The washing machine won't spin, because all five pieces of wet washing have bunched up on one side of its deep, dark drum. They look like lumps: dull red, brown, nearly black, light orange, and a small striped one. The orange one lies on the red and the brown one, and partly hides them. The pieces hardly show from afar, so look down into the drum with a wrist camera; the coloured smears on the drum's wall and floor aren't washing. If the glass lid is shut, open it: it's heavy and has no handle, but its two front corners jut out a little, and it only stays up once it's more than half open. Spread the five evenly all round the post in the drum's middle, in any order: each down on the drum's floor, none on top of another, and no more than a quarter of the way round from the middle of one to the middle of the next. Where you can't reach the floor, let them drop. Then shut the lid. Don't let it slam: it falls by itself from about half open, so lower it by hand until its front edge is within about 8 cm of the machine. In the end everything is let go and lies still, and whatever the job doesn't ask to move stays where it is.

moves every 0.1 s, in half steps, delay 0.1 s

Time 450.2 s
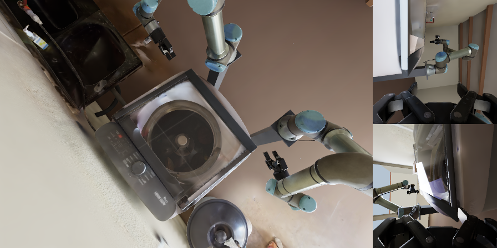C580 R479776394555541427471591530088 L609786268457496590513401501088

hold
hold
hold
hold
hold
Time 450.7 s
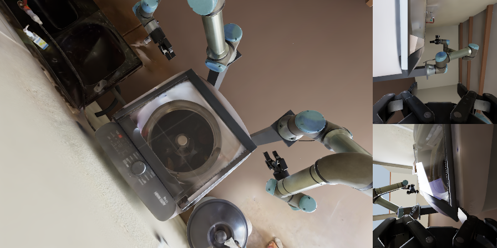C580 R479776394555542427471591530088 L609786268457496590513401501088

hold
hold
hold
hold
hold
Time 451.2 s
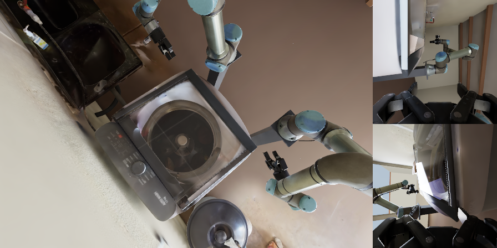C580 R478775394555542427471591530088 L609786268457496590513401501088

done
